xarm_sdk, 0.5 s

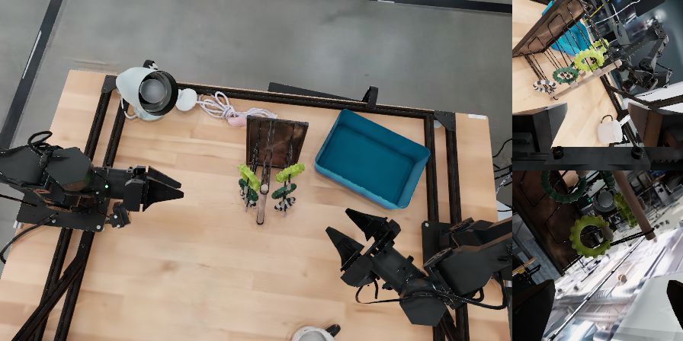R -21 -144 233, 62 77 -13, -59 57 57, 79. L 7 184 238, 9 -95 -29, -44 -30 85, 79. Camera -168 18 910, 32 2 -95, 11 -99 2
right.set_servo_cartesian([-21.3, -143.8, 232.7, 102.6, 54.2, 151.6])
right.set_gripper_position(847)
left.set_servo_cartesian([7.0, 183.6, 238.3, 108.8, -26.7, -3.2])
left.set_gripper_position(838)

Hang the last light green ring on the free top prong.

finish()
